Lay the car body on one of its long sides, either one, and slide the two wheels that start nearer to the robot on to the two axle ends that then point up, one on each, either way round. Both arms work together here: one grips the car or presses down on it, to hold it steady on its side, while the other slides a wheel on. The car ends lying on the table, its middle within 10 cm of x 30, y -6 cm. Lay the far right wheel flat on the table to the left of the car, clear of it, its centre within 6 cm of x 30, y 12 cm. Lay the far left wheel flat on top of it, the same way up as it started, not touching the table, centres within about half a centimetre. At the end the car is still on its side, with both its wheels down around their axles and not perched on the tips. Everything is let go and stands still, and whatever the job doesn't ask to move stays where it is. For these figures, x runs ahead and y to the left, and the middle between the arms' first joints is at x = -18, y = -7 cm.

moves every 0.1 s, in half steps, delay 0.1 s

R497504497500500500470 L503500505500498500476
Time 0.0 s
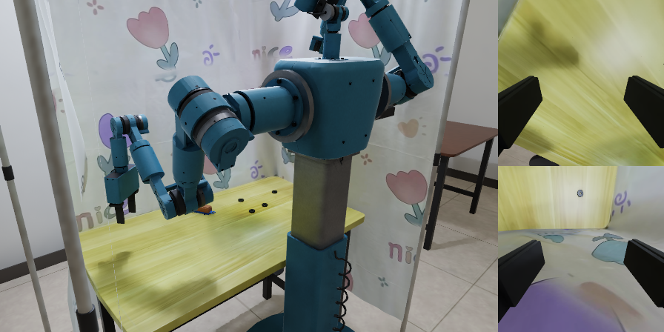C520 R566582628480595523439470573072e576457558 L397639513499600497515503599072e444612483

R497512495500500500470 L507500514500494497476
R481536482496500505481e520490542 L525504542500480490487
R469558469491502508495e524490569 L542506566500468487500
R454580455484514510500 L557506591502458481500e531466554
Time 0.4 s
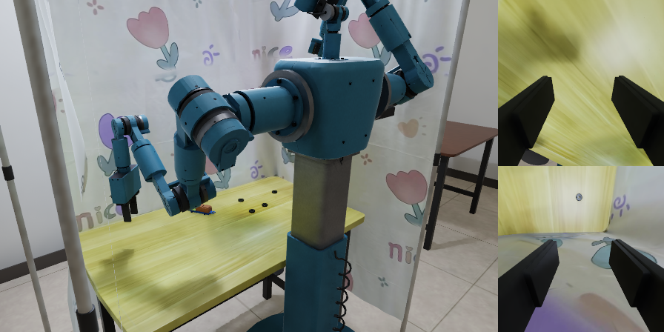C520 R562586626477595522440469574045e577456563 L401641518504600496503503600050e446610487

R444594451481524510500 L566508609505450478500e531462554
R436600455481548510500 L569508614507448479500
R434600461478570511500e453554573 L572510617509448479500
R428602464480568512500e460562589 L572510617512448479500
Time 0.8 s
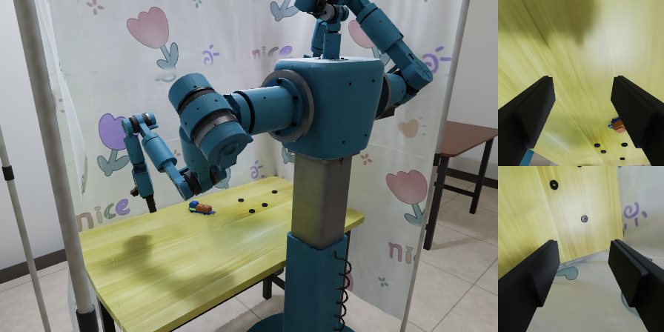C520 R549605618473595516468475591044e570463577 L414643540519598505465502594049e454603498

R426602467482566516500 L572508614514448480500e514504501
R431602464483544517500 L571510613515448481500
R434602464487520515500 L569514608516448484500
R441602459489506517500e427610510 L567512604516450487500e516534474
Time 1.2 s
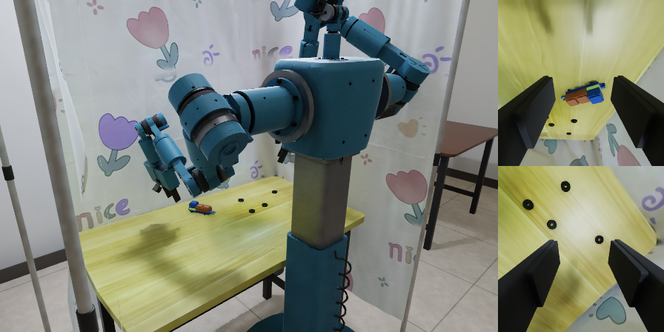C520 R531625611465593515509487599044e556480585 L428645566527593526429501570049e459603500

R445602450489496517500e445612530 L564512599517454488500e515536469
R457604452489496517500 L547518572514466493500
R458602450489494517500 L533520548508478496500
R476588462491494514500e485604550 L518516525504490498500e494516482
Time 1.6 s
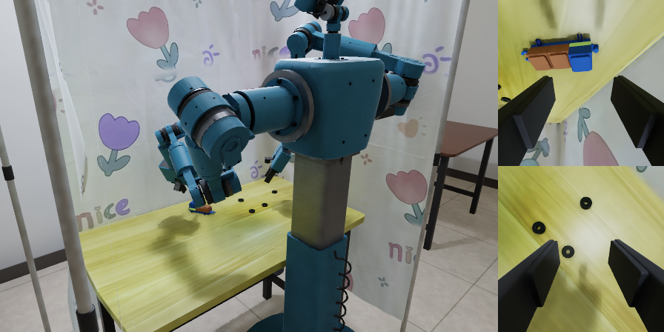C520 R517645603451587508509496600044e544503589 L439649584522587543411501545049e463609495

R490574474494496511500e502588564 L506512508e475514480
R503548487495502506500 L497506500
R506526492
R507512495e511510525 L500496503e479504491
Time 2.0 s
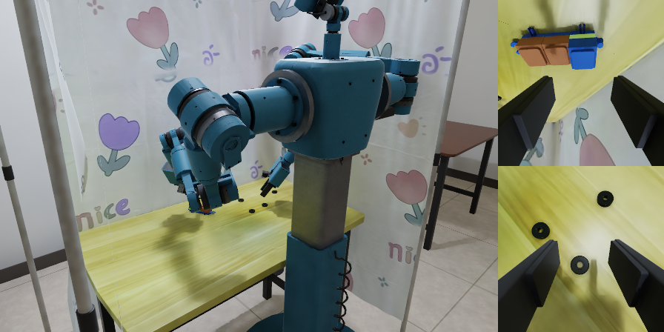C520 R514657599444583504507500600044e543519597 L441651586522587545410501543049e461612492

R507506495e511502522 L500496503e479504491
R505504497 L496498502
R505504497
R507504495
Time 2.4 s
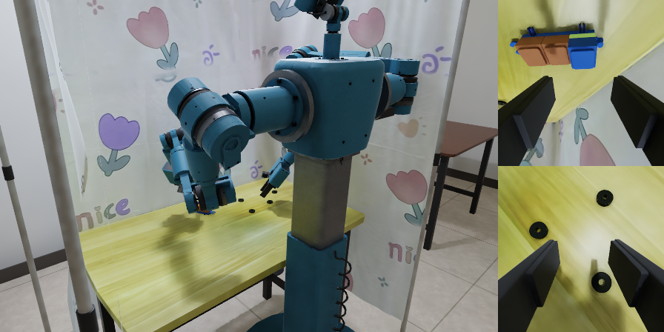C520 R514657599444583504507500600044e544520600 L441651586522587545410501543049e459612491

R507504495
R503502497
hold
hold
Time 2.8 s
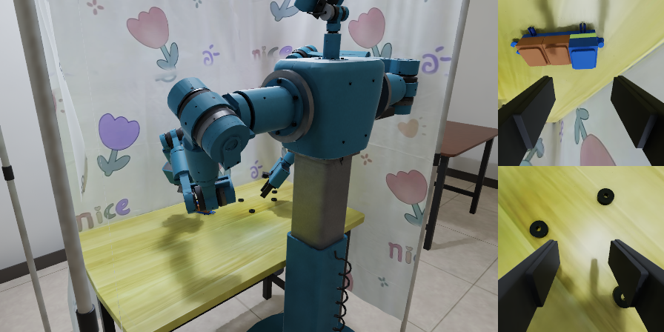C520 R514658599444583504507500600044e544520600 L441651586522587545410501543049e459612491

hold
R506502505500504500500
R510504510500510500500
R527514527500530500500e515518533
R544520544500548500500e520530542
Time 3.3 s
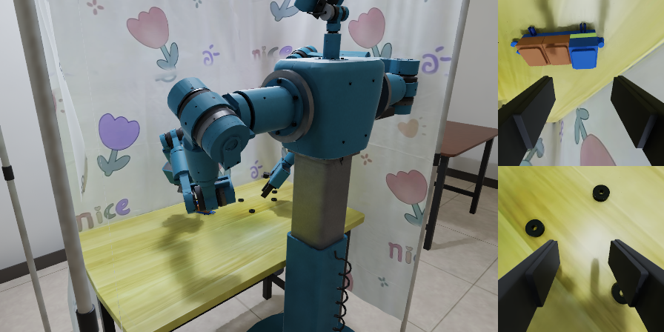C520 R516659601445583508514500599044e544521601 L441651586522587545410501543049e459612491

R551524548498554499500
R547522544500550500500
R531514525500530500500e514522527
R515508510498512499500e519512534
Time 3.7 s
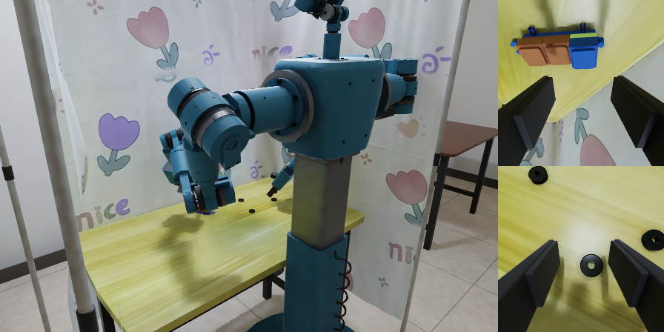C520 R525663611451583527547500588044e547527606 L441651586522587545410501543049e459612491

R505504507500506500500
hold
hold
hold
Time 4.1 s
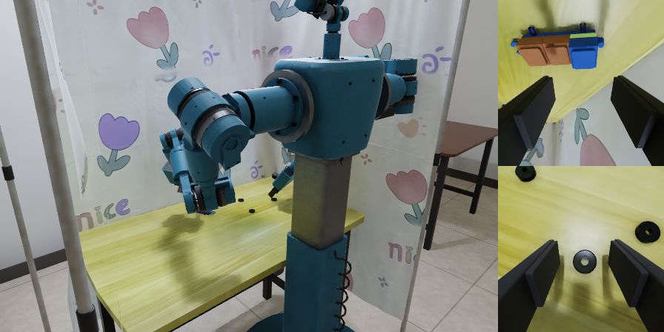C520 R526663612452583529551500586044e548529609 L441651586522587545410501543049e459612491

hold
R500502500 L498510499500498500500
R500506500 L498518499500496500500
R502514501e512516520 L498534496500494500500e479518472
R502520501e515522526 L497550495500492500500e474522463
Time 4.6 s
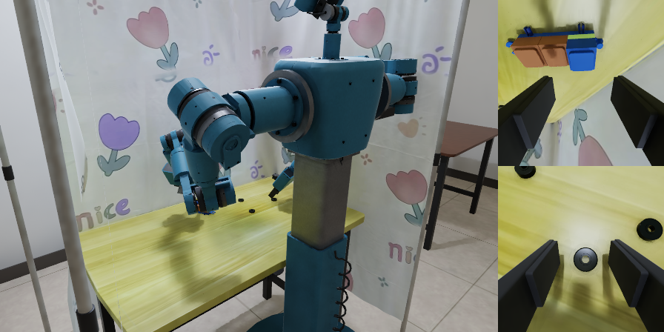C520 R526664611452583529551500586044e549530610 L441653587521586546409500541049e459613490

R502520501 L495544491
R500518500 L499528494
R500512500 L498516499
R500508500e511508515 L500510497e477504487
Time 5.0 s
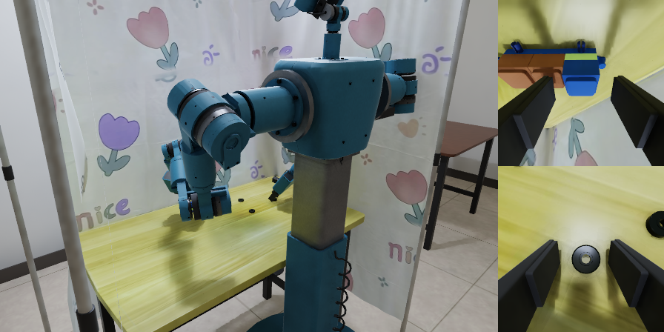C520 R526668612452583528551500586044e550534613 L441661586519587546407501538049e456616485

R500504500500500500471e511506515 L500504500500498500471e476502488
R502502501498502499471 L497502497499500502471
R500500500500500500483 L500500500500500500483
R500500500500500500492 L500500500500500500491
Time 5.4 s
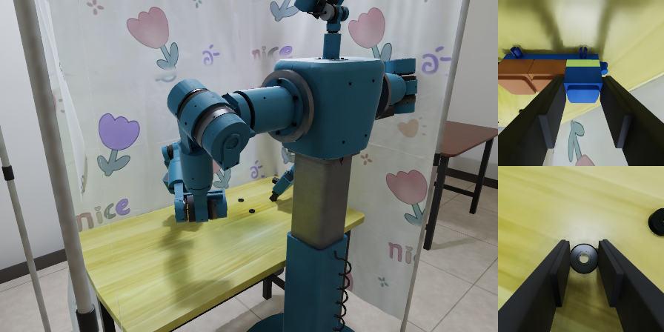C520 R526669612452583529551500586024e551535614 L441662585519587546407501538030e453616483

R500500500500500500492 L500500500500500500491
R500500500500500500492 L500500500500500500491
R500496500 L500492500
R500492500 L500486500
R498478499 L501462498502504501490
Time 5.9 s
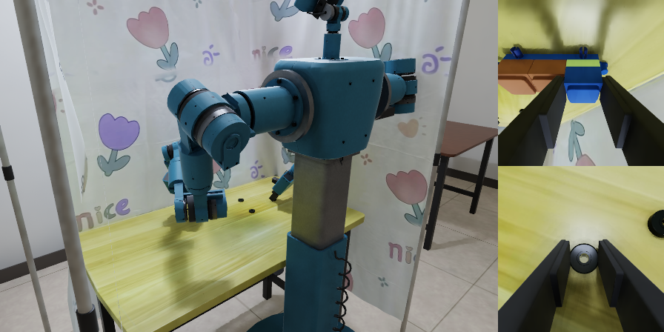C520 R526668612452583529551500586024e551534614 L441661585519587546407501538030e452616483

R497464497 L504440498502510504490
R491450495500496500490e511450506 L508442496507534516490
R486440491500494500490e512440505 L515450491512556526490
R477444487499492502490 L520474482515576533490e422486475
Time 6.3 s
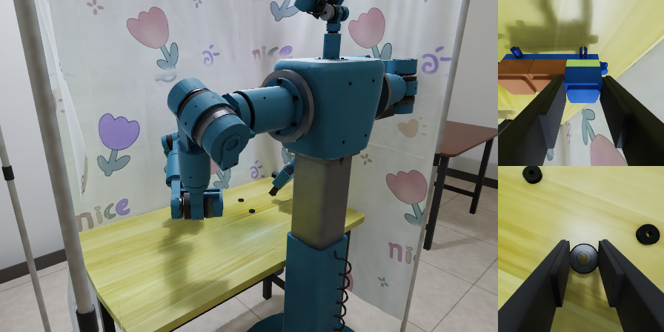C520 R525660611452583528549499587024e552526614 L443651584521587545416492554030e448614484

R472454480500488503490 L524492481518592538490e416484470
R466472475502484501490 L519502474521594541490
R461486468500482500490 L523500478524594538490
R458494466500482500490 L523502478524594538490
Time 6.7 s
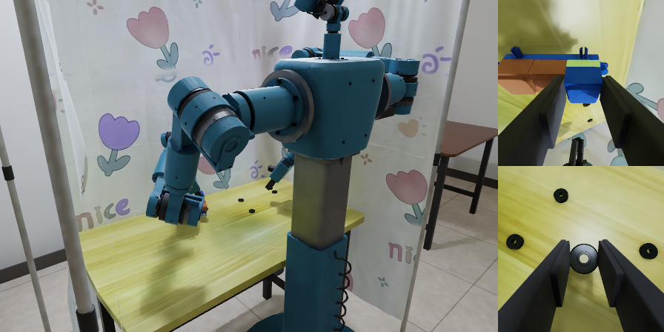C520 R520652606449583523541500591024e552518612 L448649580527587542476464590030e434611479

R458498466500482500490 L523500478525594539490
R457498464500480500490 L523500478526596537490e465484489
R457498464500480500490 L523500478528596536490e471484491
R457500464500480500490e499504502 L527500480530594533490
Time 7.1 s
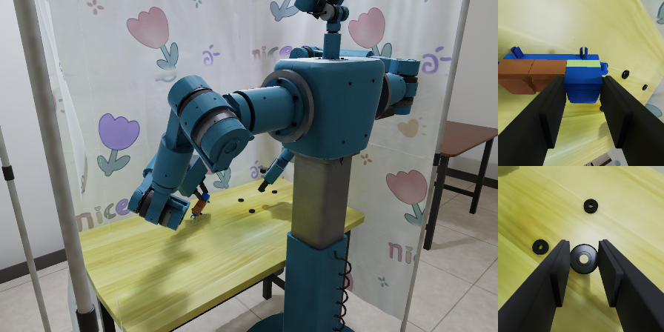C520 R511652598447583515527500596024e550516609 L454649575532587538552450570030e424606476

R457500464500480500490e501506506 L525500479530594533490
R458500466499482502490 L523500478531594531490
R457498464500482500490 L525502479534594531490e491496495
R457500464500482500490 L525510479542592524490e502518476
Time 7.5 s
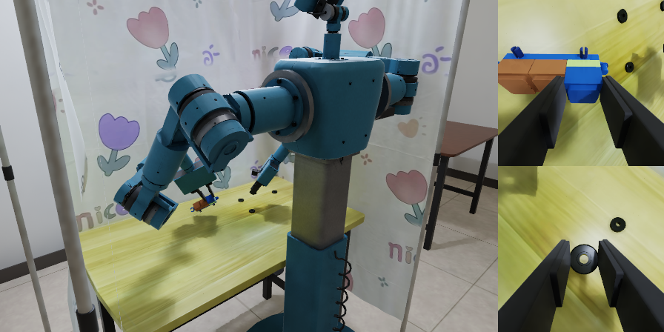C520 R502652591445583507513500599024e550516609 L460648571538586534592460501030e417602474

R457500464502480501490e497508500 L532516480548592514490
R460500464500480500490 L526528478556584507490
R458500463497482500490 L522534479561576498490e503534440
R456498466499482502490 L517540483551552488490e517542444
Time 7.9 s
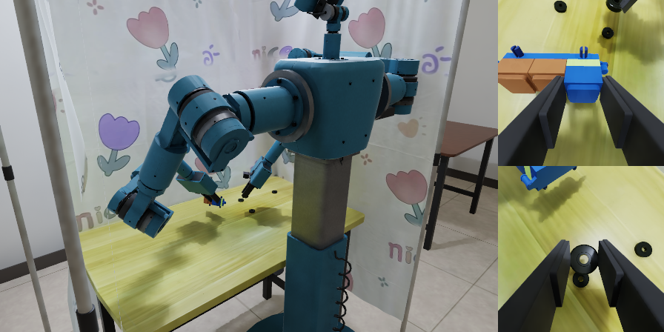C520 R493652583445583499498500600024e548518607 L466651568553576537570485430030e415605467

R458500466502482501490 L513538490545532477490
R460500467500482500490 L504534493529514477490
R463500467500482500490 L501526498516500477490
R468500473500486500490 L503516500508498484490
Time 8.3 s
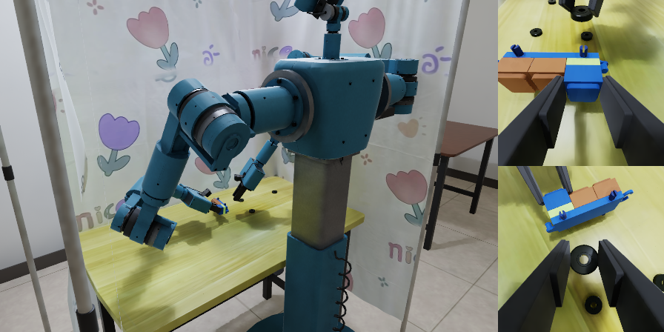C520 R484652576445583492484500599024e547520607 L468658566571555543552500415030e419612458

R474500478500488500490 L500508500504500493490
R481500485499492502490
R487500487500494500490
R494500492
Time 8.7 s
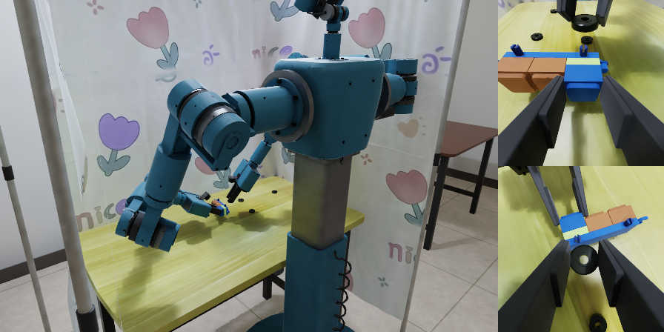C520 R479652572446583488477500597024e547522608 L469660566574550545553500415030e422614457

R497500497
Re504506508
Re505506509
hold
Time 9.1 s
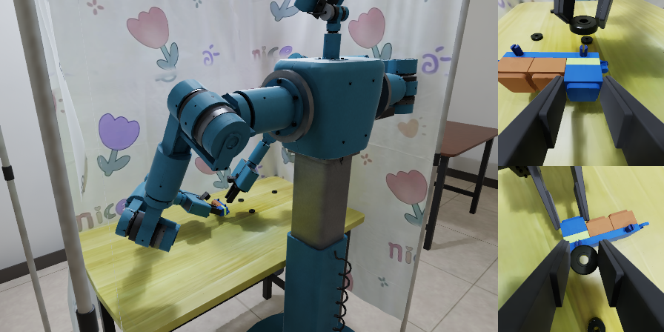C520 R478652572446583487475499597024e547523608 L469660566574550545553500415030e422614457

hold
hold
hold
hold
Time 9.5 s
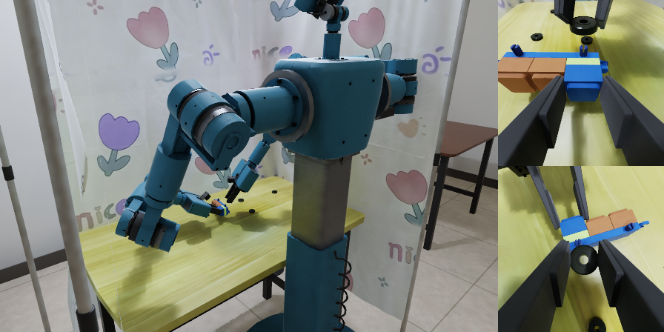C520 R478652572446583487476499597024e547523608 L469660566574550545553500415030e422614457

hold
R497500497500500500506 L500504500500500500506
R494500495 L500506500
R486506491 L500510500
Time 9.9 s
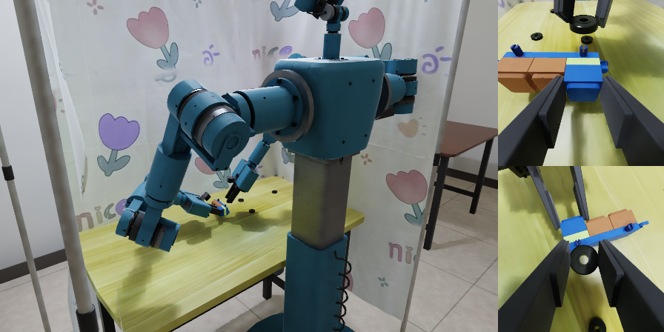C520 R478652572446583487476499597025e547524608 L469661566574550545553500415030e422614457

R480510486 L500516500
R483516486 L500514500
R488520490 L500508500
R494514495
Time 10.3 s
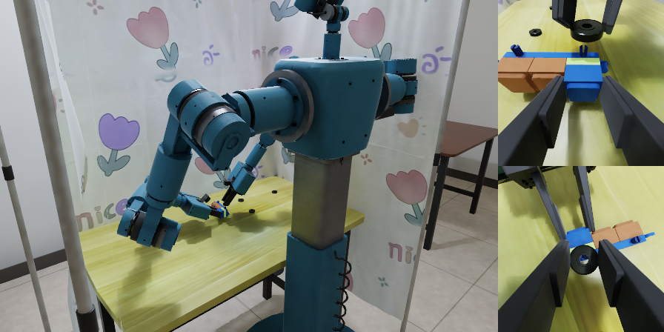C520 R474654569446583487476499597025e545526606 L468663566574550545552500415030e422614458

R498508496
hold
Re504506508
Re505504509
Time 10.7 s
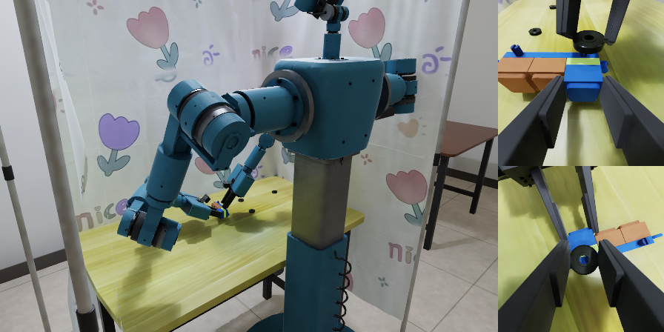C520 R474656569446583487475499597025e545528605 L468663566574550545552500415030e422614458

hold
hold
hold
R500500503
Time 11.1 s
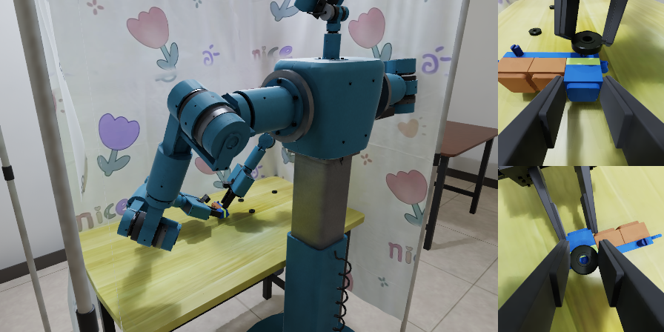C520 R474656569446583487476499597025e545529606 L468663566574550545552500415030e422614458

R501500506
R501500506
R501500506
hold
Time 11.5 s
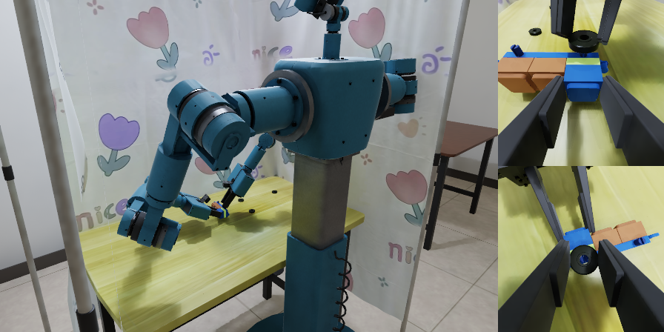C520 R474656569446583487476499597025e546529607 L468663566574550545552500415030e422614458

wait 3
R498500499
R497500497
R498502499
R498506499
R498506499
R501504498
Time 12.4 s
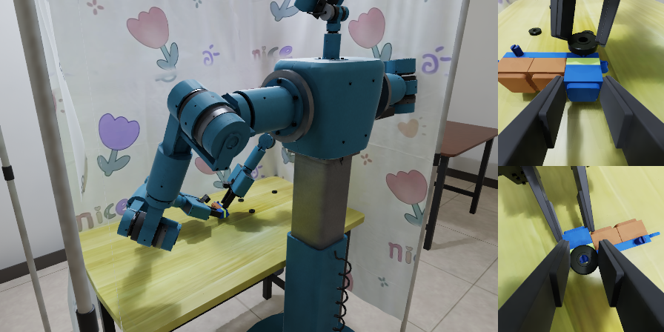C520 R474657570446583487476499597025e546529607 L468663566574550545552500415030e422614458

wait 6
R500502500
R498504499
R500504500
R500504500
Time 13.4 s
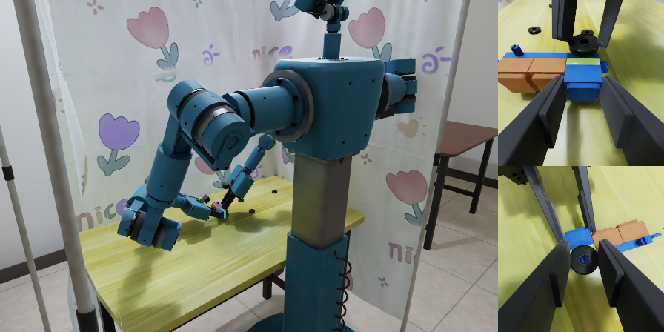C520 R473657569446583487476499597025e545530607 L468663566574550545552500415030e422614458

hold
hold
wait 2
R500504500500500500490
R500506500
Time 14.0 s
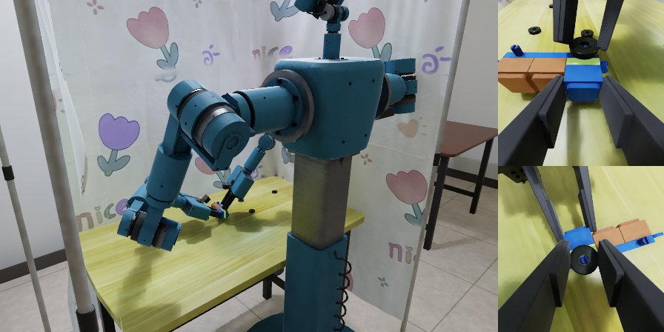C520 R473658569446583487476500597024e545531607 L468663566574550545552500415030e422614458

R500506500
hold
R500502500500500500514
R500500500500500500513
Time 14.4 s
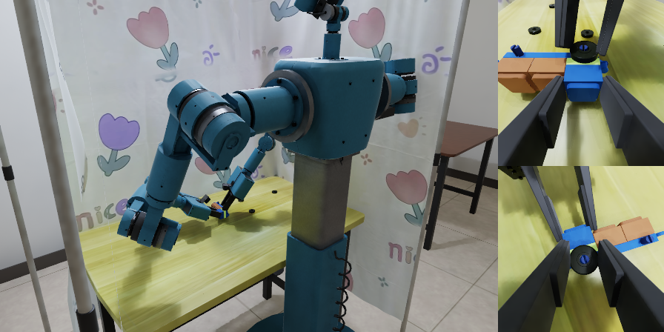C520 R474659569446583487476500597027e545532607 L468663566574550545552500415030e422614458

R500500500500500500506
hold
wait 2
R502492501
R503486503
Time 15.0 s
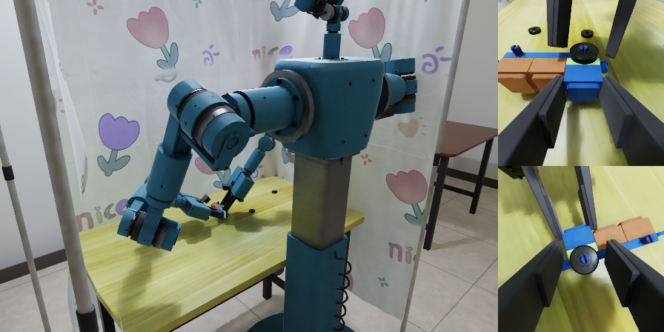C520 R474659569446583487476500597037e545531607 L468663566574550545552500415030e422614458

R509476508500502500500
R518470512500506500500
R541494529500522500505
R562520538500536500505
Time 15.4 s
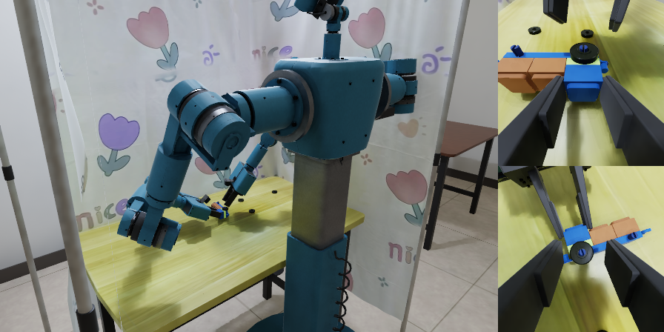C520 R477654571445583490481499598038e546527607 L468663566574550545552500415030e422614458

R585536544500546500500
R596542550500552500500e496534499
R583538540500544497500e504542511
R564532529500534497500
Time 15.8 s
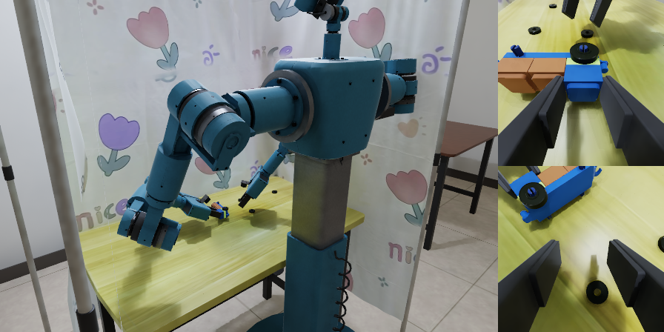C520 R493661581444583509515500599042e545529605 L468663566574550545552500415030e422614458

R534518515500518500500
R516508503
R504502501e510510516
Re509508515
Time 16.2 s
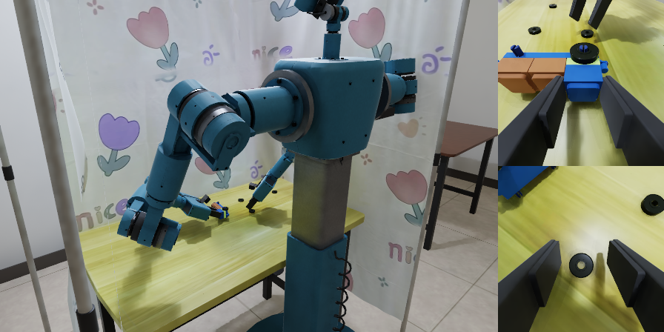C520 R500664585446583515526499597042e545533607 L468663566574550545552500415030e422614458

hold
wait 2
R500502500
R501504498
R501510496
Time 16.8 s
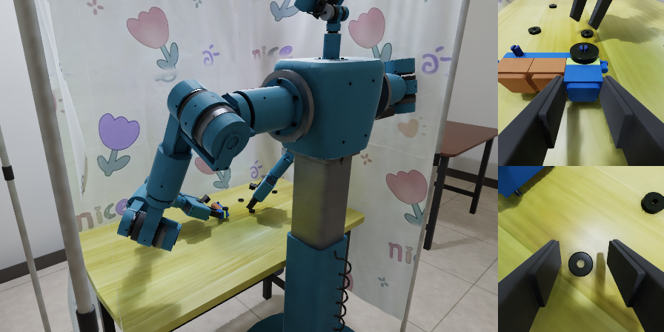C520 R500665584446583515526500596042e547535608 L468663566574550545552500415030e422614458

R502514494e509526515
R503516497e512530520
R503518497
R501512498
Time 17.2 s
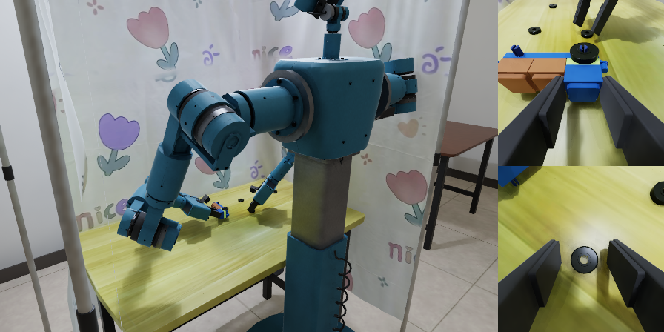C520 R501667583446583515526500596042e548539610 L468663566574550545552500415030e422614458

R500508500
R499504502500502500474e508512512
R500500500500502500474e508510512
R503500500498500499484
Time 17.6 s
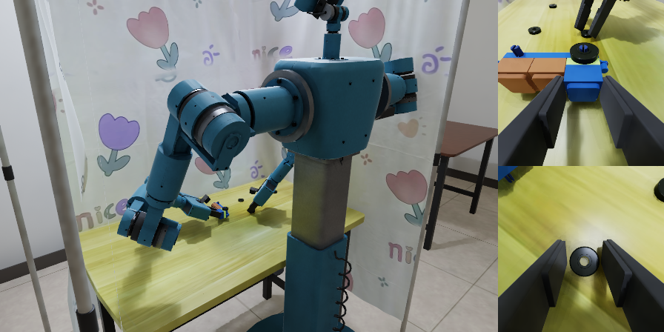C520 R500669584446583516527499596028e548541611 L468663566574550545552500415030e422614458

R500500500500500500491
R500502500500500500491
R500500500500500500491
R500494500
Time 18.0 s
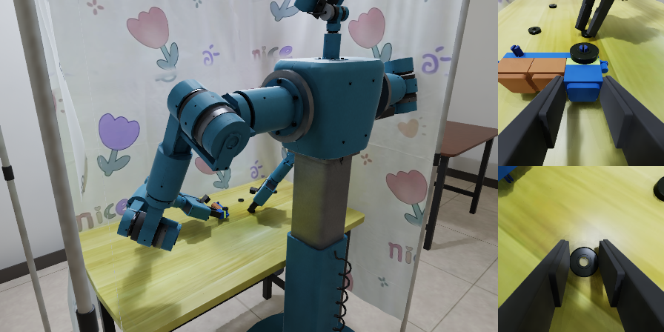C520 R500669584446583515527500596025e549541612 L468663566574550545552500415030e422614458

R500488500
R486464501500496500490
R473444501500492500490
R436440502500482500490
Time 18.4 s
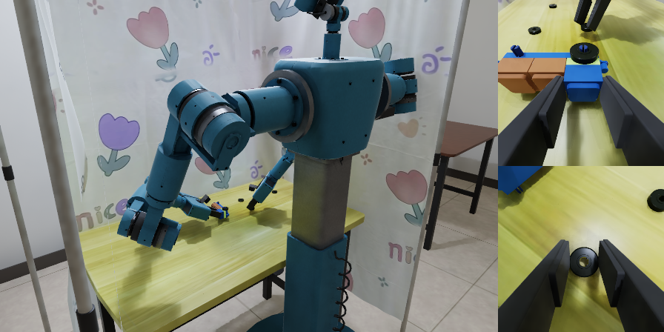C520 R499664584446583514525500597025e549537612 L468663566574550545552500415030e422614458

R407444503502472501490e504442501
R386462507502468501490e502472501
R381484506500468500490
R405494505500476503490
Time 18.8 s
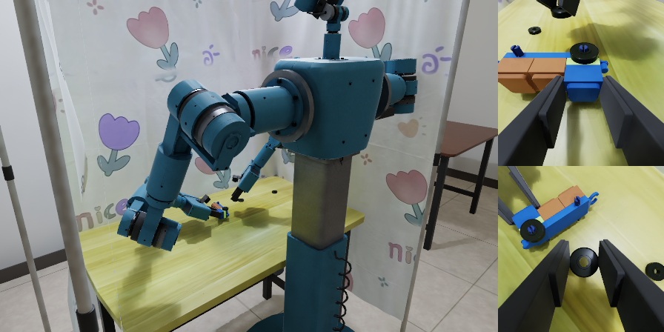C520 R480655584446584503504500600025e549527612 L468663566574550545552500415030e422614458

R430498500500482503490
R460504495500490500490
R478506492
R489508491
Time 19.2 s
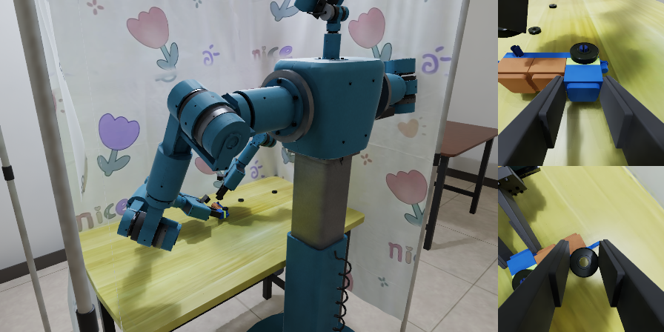C520 R467655584445583497493499600025e548530610 L468663566574550545552500415030e422614458

R494506495
R497502497
hold
hold
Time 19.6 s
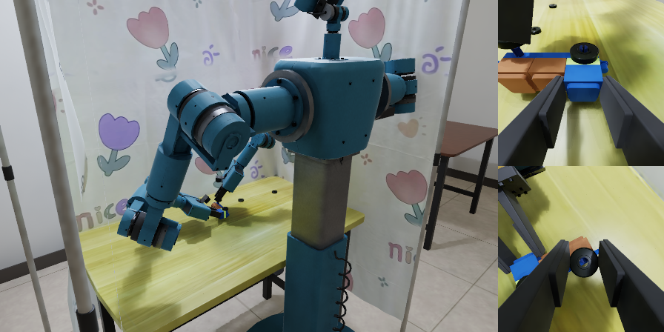C520 R465656583445583497493500600025e547531609 L468663566574550545552500415030e422614458

hold
R497502500500500500506
R496500502
R497504500
R498510499
R500510500
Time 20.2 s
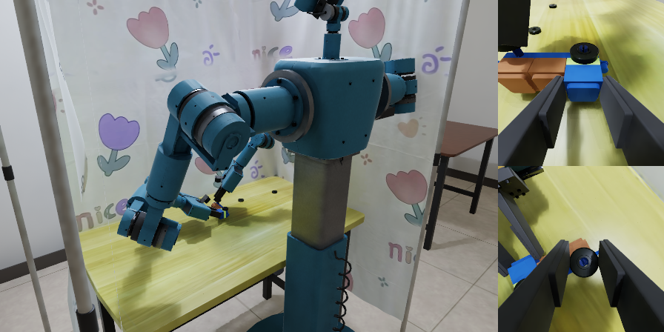C520 R465656583445583497493500600025e547532609 L468663566574550545552500415030e422614458

R500508500
hold
hold
hold
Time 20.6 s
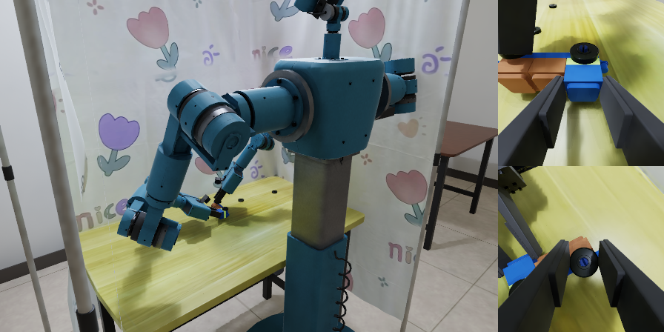C520 R465658583445583497493500600025e546534609 L468663566574550545552500415030e422614458

hold
R500504500500500500490
R500506500
R500504500
R500502500
R500502500500500500514
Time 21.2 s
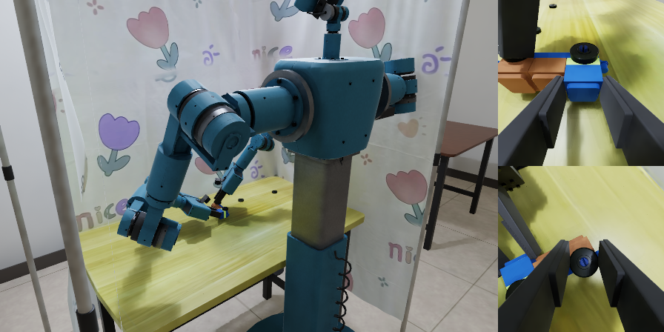C520 R465658583445583497493500600025e546534609 L468663566574550545552500415030e422614458

R500500500500500500512
R500500500500500500505
hold
hold
